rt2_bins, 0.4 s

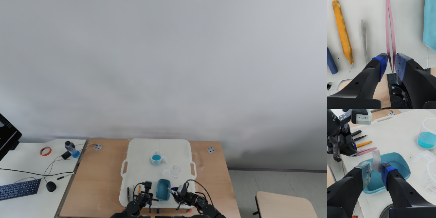R 242 -64 173, 45 83 -34, 88 -47 1, 11. L 235 85 47, 33 -9 -94, -17 -98 4, 10. Camera -88 14 1238, 70 -1 -72, 1 -100 3

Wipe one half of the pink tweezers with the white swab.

0 128 128 127 128 128 128 255 129 129 113 130 128 129 255
